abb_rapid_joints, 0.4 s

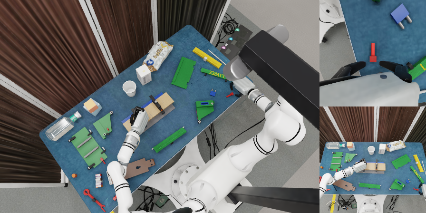R joints 23 -76 -24 -100 -48 86 -14, 249 -440 35, 4 18 -98, 98 -20 0, 27, tips -10 75 129, -8 125 135, -15 88 81, -33 87 76, -52 92 73. L joints -27 -110 -69 -62 -146 42 4, 489 96 123, 83 3 -55, 6 -100 3, 4, tips -7 84 134, -5 113 140, 6 89 89, 23 90 84, 42 97 82. Camera 139 207 1201, 26 -21 -94, -64 -77 0
T_ROB_R: MoveAbsJ [23.1,-76.1,-24.3,-99.5,-47.5,85.7,-13.9], vmax, fine, tool0;
T_ROB_R: g_MoveTo 27.4;
T_ROB_R: Set_thumb [-9.6,74.9,128.9];
T_ROB_R: Set_index [-8.5,125.2,134.9];
T_ROB_R: Set_middle [-15.0,88.0,80.7];
T_ROB_R: Set_ring [-32.9,87.4,75.9];
T_ROB_R: Set_little [-51.9,92.2,72.7];
T_ROB_L: MoveAbsJ [-26.7,-109.6,-69.0,-62.3,-145.7,41.6,4.4], vmax, fine, tool0;
T_ROB_L: g_MoveTo 3.6;
T_ROB_L: Set_thumb [-7.5,83.9,133.6];
T_ROB_L: Set_index [-5.3,113.3,139.5];
T_ROB_L: Set_middle [5.6,89.0,88.8];
T_ROB_L: Set_ring [23.4,90.3,84.2];
T_ROB_L: Set_little [41.9,97.1,81.7];

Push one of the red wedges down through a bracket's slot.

T_ROB_R: MoveAbsJ [22.9,-76.7,-24.0,-98.7,-47.2,85.5,-13.7], vmax, fine, tool0;
T_ROB_R: g_MoveTo 33.0;
T_ROB_R: Set_thumb [-9.6,75.4,128.8];
T_ROB_R: Set_index [-8.4,124.9,134.8];
T_ROB_L: MoveAbsJ [-21.5,-109.2,-68.5,-67.7,-146.5,39.2,2.3], vmax, fine, tool0;
T_ROB_L: g_MoveTo 9.9;
